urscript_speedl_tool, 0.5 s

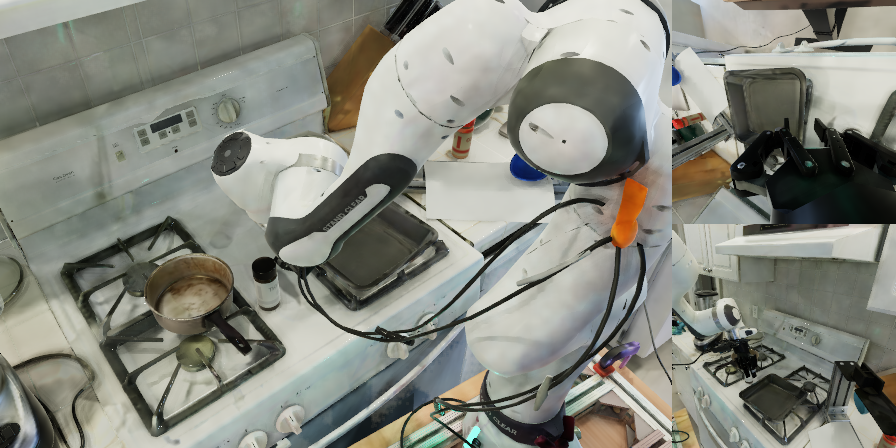R -23 774 745, 34 89 31, -67 46 -58, 46. Camera 884, 0 68 73, 100 0 0

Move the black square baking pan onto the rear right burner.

speedl(in_tool([-0.003, 0.002, 0.103, 0.01, -0.01, -0.02]), a=5)
rq_move(124)
